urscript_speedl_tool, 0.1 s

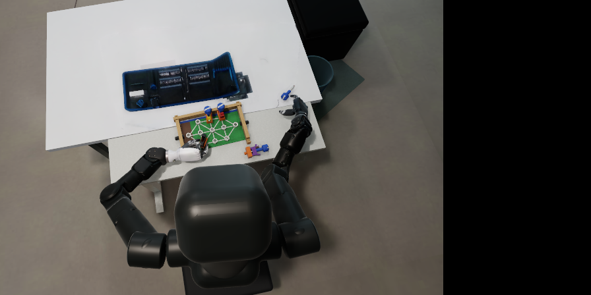R 287 1101 571, -59 63 50, 58 -10 81, 82, tips -34 70 169, -35 166 177, -33 94 115, -52 95 113, -70 99 108. L -93 1099 387, 54 33 78, 84 -11 -53, 34, tips 3 88 164, 5 144 178, 14 99 112, 32 102 111, 50 107 111. Camera 1151, -1 95 31, 100 1 0

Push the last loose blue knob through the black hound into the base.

speedl(in_tool([0.000, 0.000, 0.000, 0.00, 0.00, 0.00]), a=5) # right
rq_move(0) # right
set_thumb([0.000, 0.000, 0.000]) # right
set_index([0.000, 0.000, 0.000]) # right
set_middle([0.000, 0.000, 0.000]) # right
set_ring([0.000, 0.000, 0.000]) # right
set_little([0.000, 0.000, 0.000]) # right
speedl(in_tool([0.051, 0.044, -0.066, 0.00, 0.00, 0.00]), a=5) # left
rq_move(133) # left
set_thumb([0.000, 0.000, 0.000]) # left
set_index([0.000, 0.000, 0.000]) # left
set_middle([0.000, 0.000, 0.000]) # left
set_ring([0.000, 0.000, 0.000]) # left
set_little([0.000, 0.000, 0.000]) # left
